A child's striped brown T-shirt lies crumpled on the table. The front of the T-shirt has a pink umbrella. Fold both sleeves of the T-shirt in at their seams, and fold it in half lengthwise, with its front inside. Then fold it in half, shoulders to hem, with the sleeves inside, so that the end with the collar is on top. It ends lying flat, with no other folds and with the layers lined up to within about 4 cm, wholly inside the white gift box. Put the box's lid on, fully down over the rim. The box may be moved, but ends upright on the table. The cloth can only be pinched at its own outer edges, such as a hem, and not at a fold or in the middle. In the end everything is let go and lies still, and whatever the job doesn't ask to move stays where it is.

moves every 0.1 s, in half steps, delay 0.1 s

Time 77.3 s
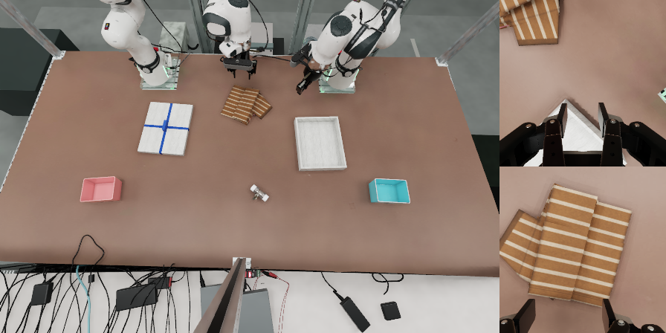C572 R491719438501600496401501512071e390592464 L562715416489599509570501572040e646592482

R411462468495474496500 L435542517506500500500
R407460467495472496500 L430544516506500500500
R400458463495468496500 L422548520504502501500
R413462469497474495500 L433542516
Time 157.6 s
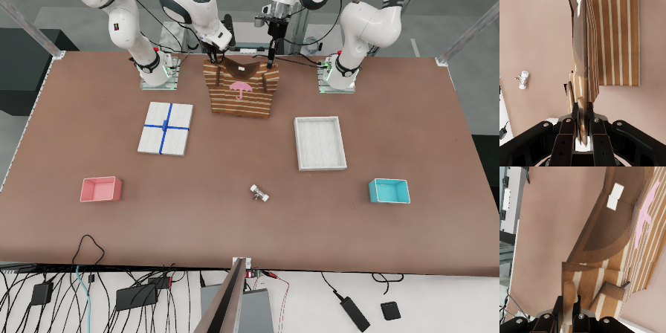C572 R462687438496595529517530406014e356590457 L523693431483583447519555581013e641597501

R506396457491504511490 L485344471495500506490
R505380446491504511490 L487324460495500506490
R508406457492504509490 L487350473495500506490
R511400454492504509490 L488346471496500507490
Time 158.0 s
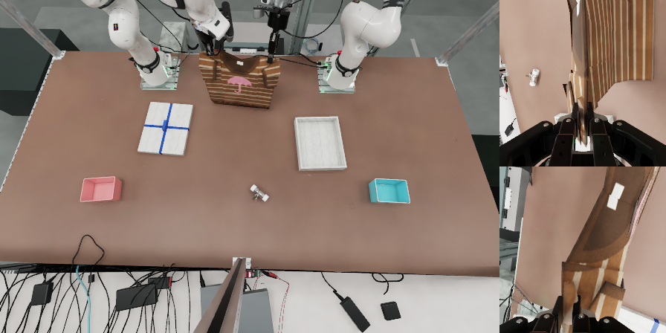C572 R461672432495596528516528406014e355590457 L522678424484584449519553582013e643596498

R511406438491502511490 L489350458498500506490
R511400417489502512490 L489342437
R515418404489500512490 L485358423498500506490
R520440398491498511490 L482382418498498506490
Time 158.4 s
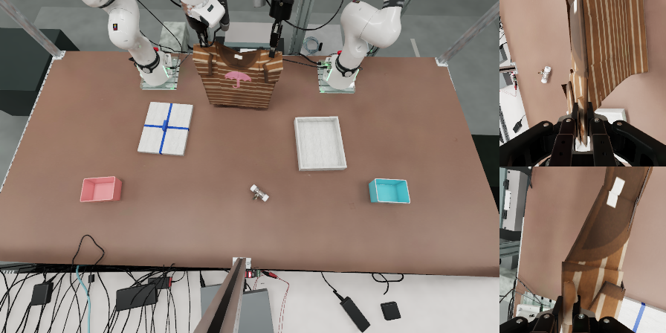C572 R459657423495596526515527405014e356590457 L523662415485585450520553583013e643595496

R523462398489498512490 L476406418498498506490
R525482426492498512490 L473428442496500505490
R525492426491496513490 L473438439495500506490
R523496422491496511490 L473442431493500505490
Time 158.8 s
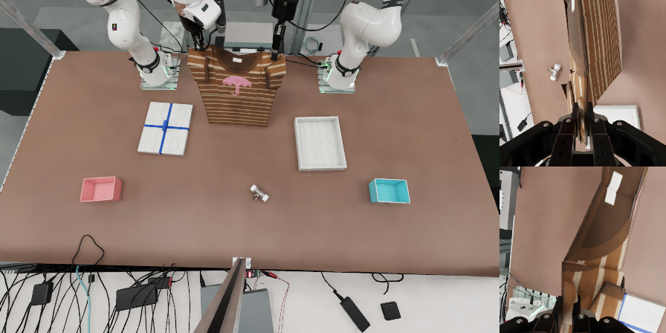C572 R459650410495597524514524404014e363589457 L523655403485586451519551584013e639593492

R521498409491496511490 L474440417490500505490
R520498425492498509490 L473440431489502506490
R519500424494498510490 L471442427491502508490
R523500422495496509490 L469442423491502508490
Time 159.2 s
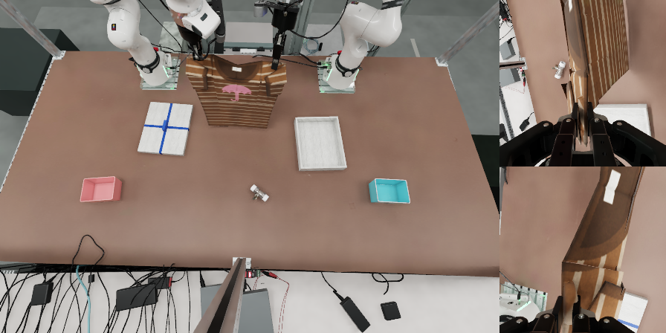C572 R458649398494598521514521403014e370589456 L523655392486587452519550584013e635591487

R525500413495496509490 L471440411491502508490
R529502433496496507490 L472440428491500508490
R532502433498498506490 L471440424491500508490
R536504431498498506490 L470438418489502506490
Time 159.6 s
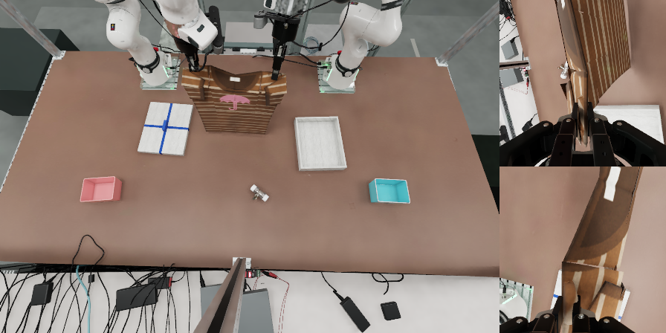C572 R456649386493598517515518403014e377590455 L522655381486587453519549585013e630590481

R536502420498498506490 L471436408489502506490
R534504437 L472436425489502506490
R535504438498498506490 L471438430489500506490
R537506445499496504490 L470438437489500506490
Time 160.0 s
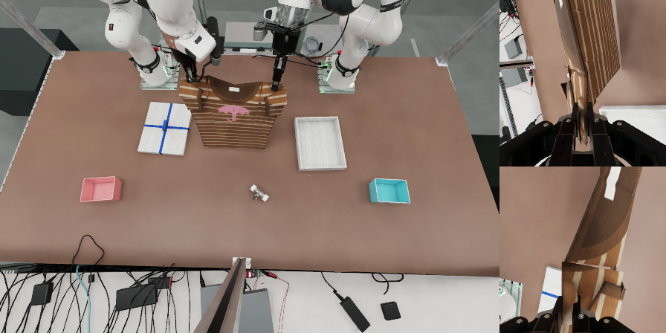C572 R455648374492599515514516402014e385592453 L522655369486587453519549585013e626589475

R538506451 L470436440489500506490
R537506455 L472434444488502508490
R536508462500498506490 L474434451488502508490
R538508472 L475434462488502508490
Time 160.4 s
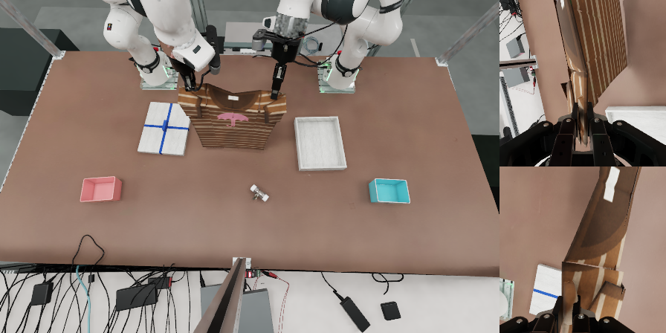C572 R455648367492599514514515402014e391594451 L521655362486587453519549585013e623588469

R540510479 L477434469489500506490
R541510483 L477434472489500506490
R540512484 L478432473488500505490
R539512483 L478434473488500505490
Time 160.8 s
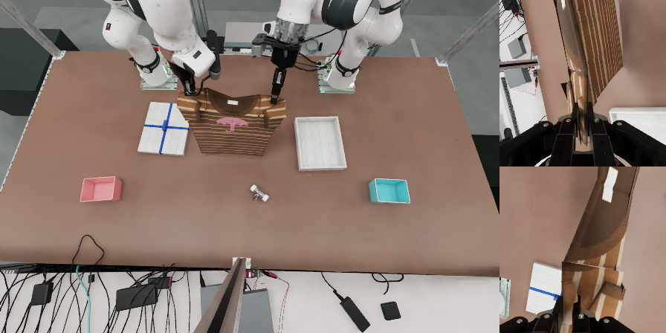C572 R455647363491599513514514402014e395596449 L521655358485587453519549585013e622588466

R537514485500496503490 L478434473489500506490
R537514487 L478434476489500506490
R538514493 L479434482489500506490
R538514499 L479434487489500506490
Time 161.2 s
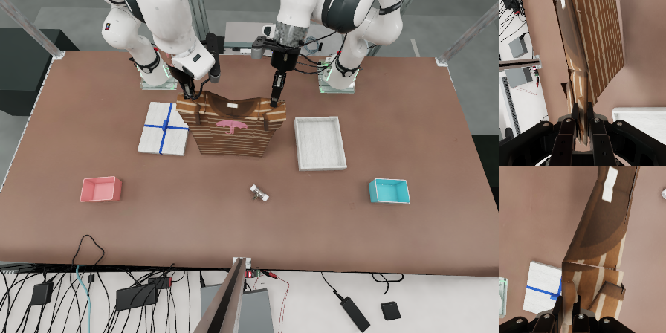C572 R455647360491599513514514402014e397598447 L520655355486587453519549585013e621588465

R538514502 L481434491489502506490
R540514503 L481432494486502507490
R539516504 L481432494488500508490
R539516504 L484440497489500506490
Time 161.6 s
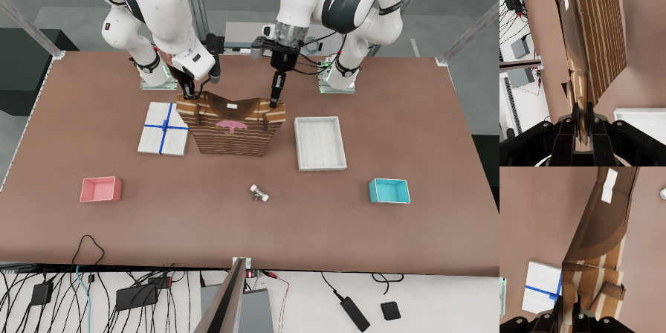C572 R455647360491599512514514402014e398598447 L519653353485586452519550584013e620588464

R534516500 L492458503493500505490
R525516498 L498478509
R514512496 L504494511
R505508497 L506502511
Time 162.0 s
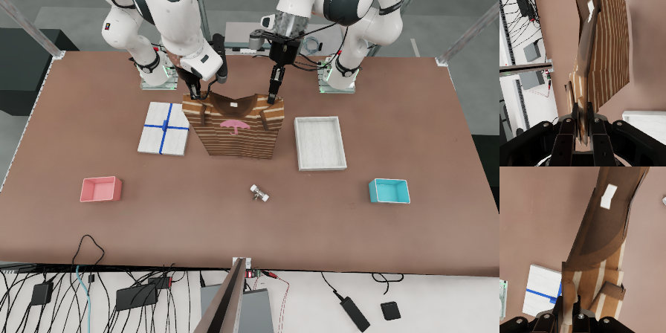C572 R460648360490599513515515402014e401600446 L517646352482584449519554582013e621588464

L506504508
R496496502 L508506507
R495494503 L509506505
R496494505 L507504504
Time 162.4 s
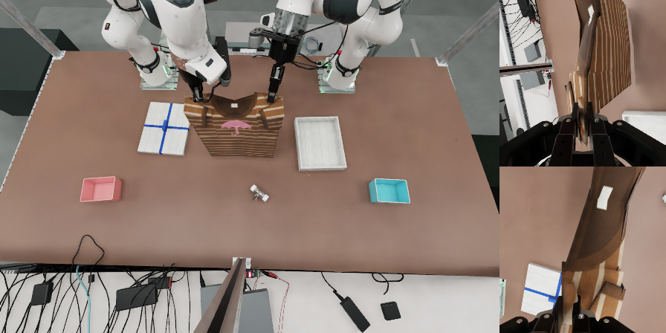C572 R460649359489599513515514402014e403601445 L517646353482584449518554582013e621588465

R499498507 L506502502
R501498508
R501498508
R501500508
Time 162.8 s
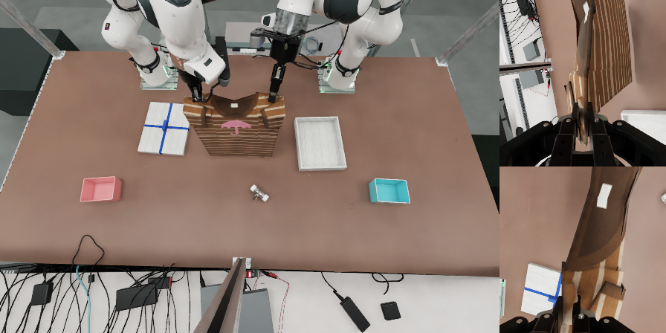C572 R460649359489599513515514402014e403601445 L518647354482584449518554582013e621588466

R501500508
R502502507
R502504507
R500506506
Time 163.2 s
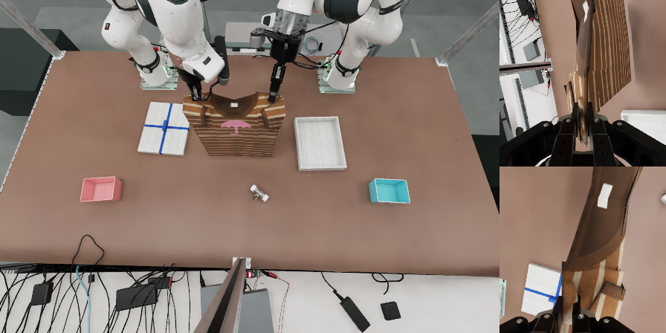C572 R460648359490599513515514402014e402601445 L518646354482584449518554582013e621588466

R500504503
hold
hold
hold
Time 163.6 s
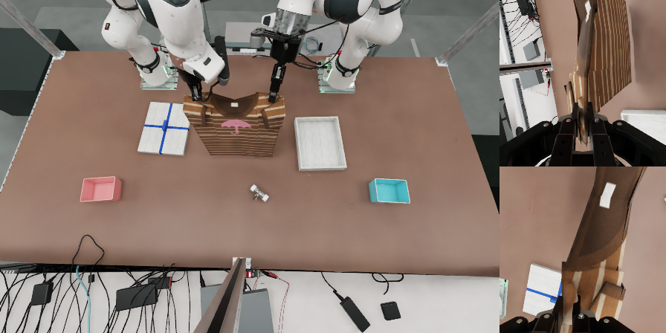C572 R460649360490598514516515402014e402600445 L518646354483584449518554582013e621588466

hold
hold
hold
hold
hold
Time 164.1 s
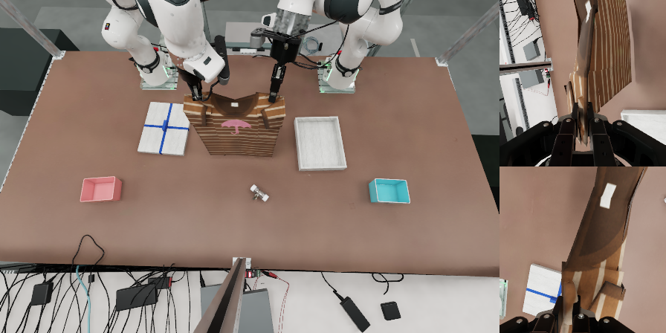C572 R460649360490599514516515402014e402600446 L518646354483584449518554582013e621588466

hold
hold
hold
hold
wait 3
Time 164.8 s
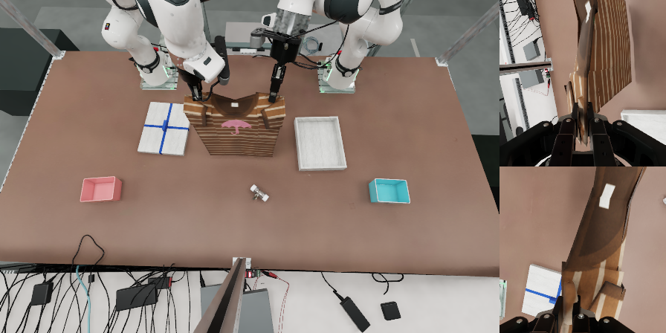C572 R460649360490599513516515402014e402600446 L518646354483584449518554582013e621588466

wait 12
R499518513 L498520514
R500536527503500500490 L499538528498500499490
R502552552 L499556552497500500490
R501558572507500498490 L501568572
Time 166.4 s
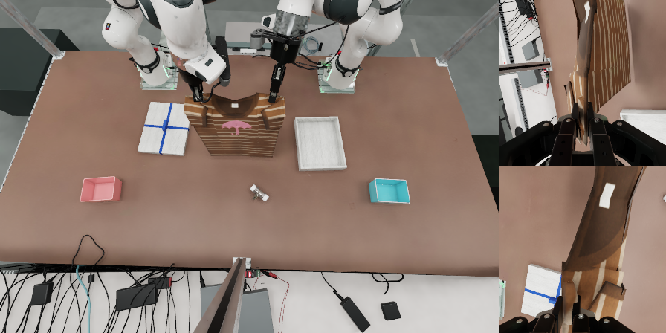C572 R460652361489599513515514402014e401599447 L518648355483584449518553582013e621588466

R499546568507500498490 L506554569494500500490
R497532577508500497490 L514540581492500501490
R497522582508500494490 L520526589490498499490
R496512563505502494490 L521514574490498499490
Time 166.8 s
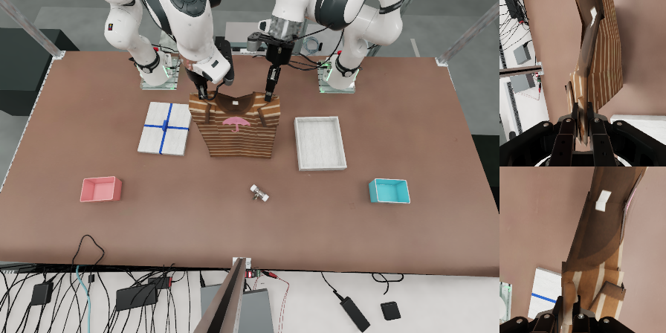C572 R461659370488598515515517403014e396596451 L516657363482585450519553583013e622588469

R498514570505502494490 L523518581492498501490
R500518577507502495490 L524526582490498502490
R500516564505500497490 L520524568492498503490
R501524569505500497490 L521534574492498503490
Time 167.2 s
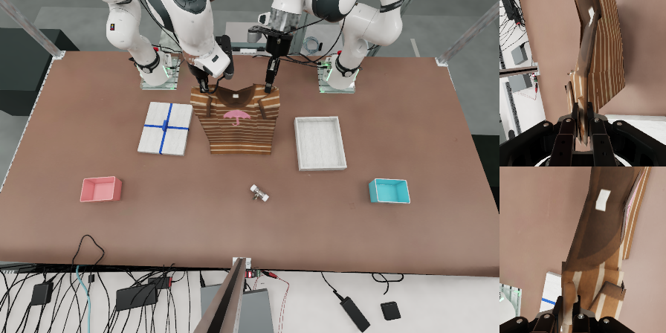C572 R461663380489598518514520403014e389593454 L516660374482584448519554582013e626589475

R501530572505502497490 L522540578492498503490
R501536578507502495490 L523548586492500503490
R500524561504502495490 L523538568493500502490
R498528560504502495490 L524542566492498501490
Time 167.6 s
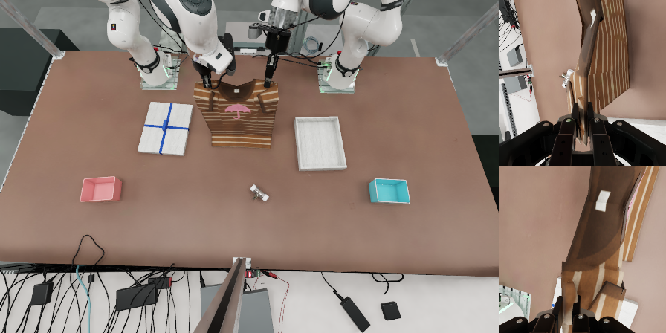C572 R462669390488597521514523404014e383591455 L517666384481583448519555581013e628590481

R498532560504502495490 L523546565490498502490
R499542568504502495490 L521556574492498503490
R499530552 L520544560492498503490
R499534552 L524548558492498503490
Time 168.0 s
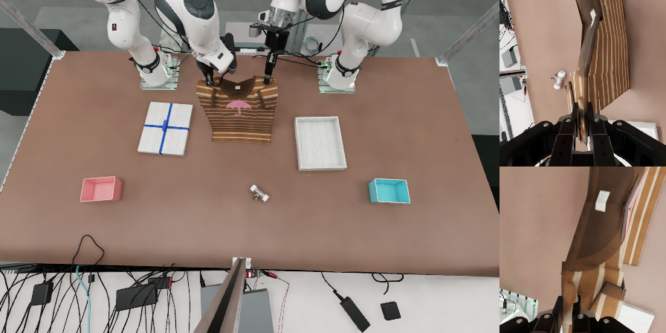C572 R462676399489596524514525404014e378590456 L517674393481583447519556581013e630590485

R499538552502502494490 L524550558490498502490
R500546558502504494490 L524560564490500502490
R497534546501504496490 L522548551490500502490
R498536548501504496490 L522552551492500503490
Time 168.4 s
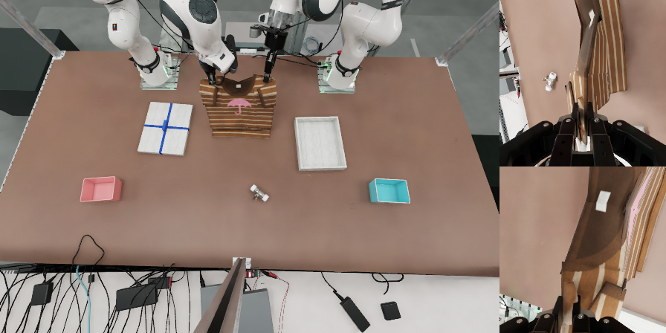C572 R462684407489596525515526405014e374590457 L517682402481582446519557580013e631591488

R501540548501504496490 L523554549492498503490
R501548554502504494490 L522562557492498503490
R501534541501504496490 L523548544490498502490
R502536544504504495490 L523550544490498502490
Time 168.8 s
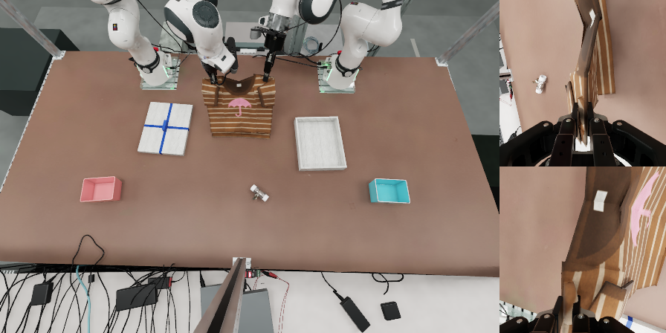C572 R462693415489596525515527405014e372589457 L518691411480582446518557580013e630592490

R503538548504504495490 L523552541489498504490
R507546556505506494490 L524562545489498504490
R507534546505506494490 L525548532490498502490
R509536550507506492490 L524550534490498502490
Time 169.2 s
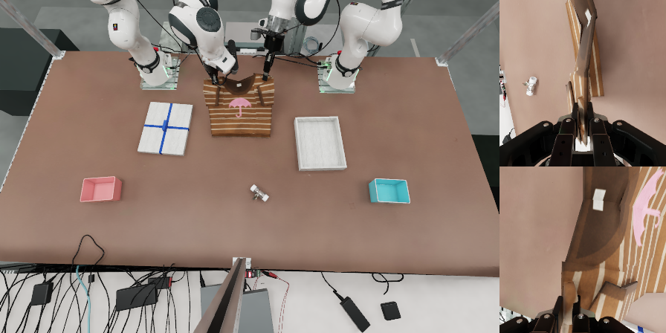C572 R461702421489596525516527405014e372589457 L518700419480581446518558580013e629593493

R512538553507508492490 L522552535489498504490
R514544563508508491490 L520562544489498504490
R513532552509510492490 L521550531489500504490
R514534554509508492490 L519554533490500505490
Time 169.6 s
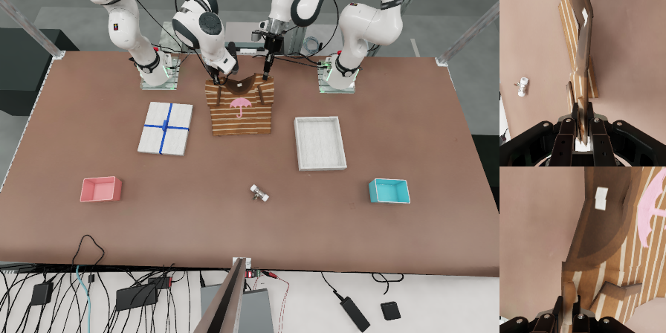C572 R461710429490596525517527405014e372589458 L519708427479581445518559579013e627594495

R515538553509510492490 L519556533490500505490e484518537
R517548560508510491490 L518564540489498506490e477522541
R516536546508508494490 L519552530490498505490
R515542547508508494490 L518556534490500505490
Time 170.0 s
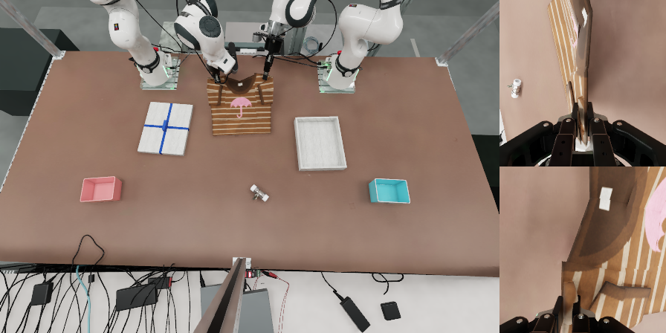C572 R461718437492596527517528405014e373589458 L520716434478579443517561577013e624596499

R517546547508508494490 L517558536493500505490
R521558552507508492490 L517568541492500506490
R520548538505506497490 L517552526490500505490
R518554540505506497490 L517552526488500505490
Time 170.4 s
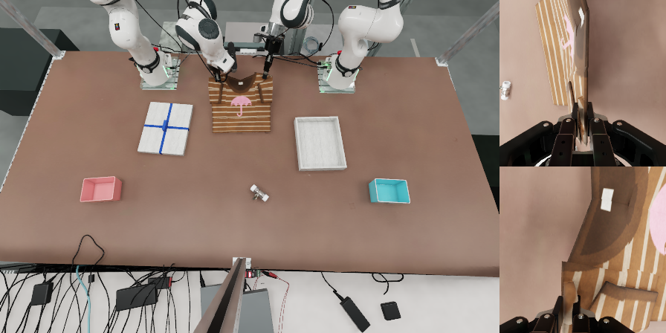C572 R461725445495596529516529406014e374589459 L520725443477579443516561578013e620598502

R521556542507506495490 L515552526486500507490
R522552535505504494490 L512548523486500507490
R519554536505502494490 L507548522488500508490
R519554536504502493490 L506546521488500508490
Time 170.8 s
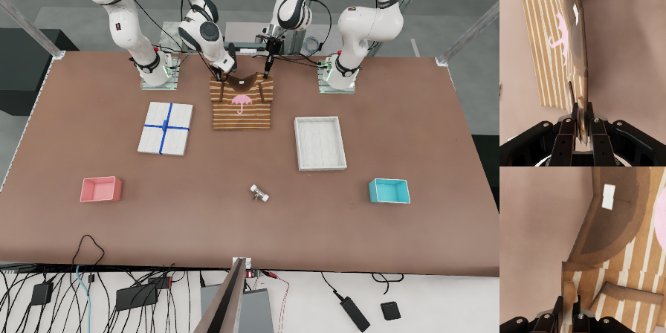C572 R461732453496595530515530406014e379590461 L522734451476578442516562577013e617601507

R520554538504502493490 L503546524491498511490
R520554538504502493490 L503548524491498511490
R519542527502502494490 L504536511491498511490
R520538520502504494490 L502532507491498511490
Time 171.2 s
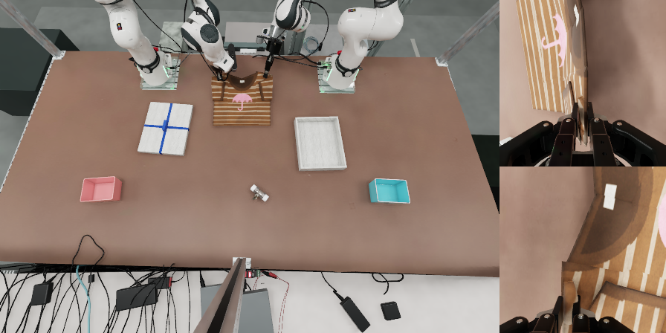C572 R461739460498595531516531406014e384590463 L522740458473577441515563576013e615606513

R520532517502504494490 L502530504492498509490e499546552
R521530516502504494490 L502528504492496509490e499544547
R519528514502502494490 L503528503493496508490
R520522507 L502520494495498506490
